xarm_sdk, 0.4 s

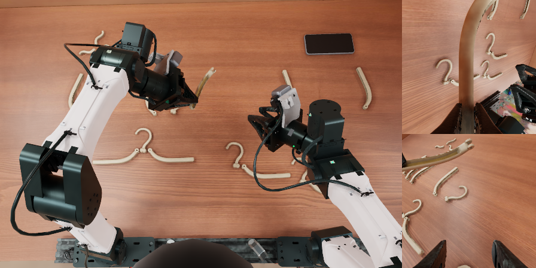R 307 -103 175, 60 65 -46, 59 -75 -29, 39. L 340 54 194, -2 -71 -70, 8 -70 71, 11. Camera 13 11 930, 31 3 -95, 0 -100 -3
right.set_servo_cartesian([306.6, -103.0, 174.8, -147.9, -56.7, 10.8])
right.set_gripper_position(351)
left.set_servo_cartesian([340.3, 53.8, 193.7, 134.7, 3.9, 2.5])
left.set_gripper_position(98)

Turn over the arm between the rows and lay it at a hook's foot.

right.set_servo_cartesian([308.5, -68.4, 174.1, -173.8, -69.5, 48.9])
right.set_gripper_position(361)
left.set_servo_cartesian([333.1, 52.6, 211.1, 131.1, 17.8, 17.2])
left.set_gripper_position(0)
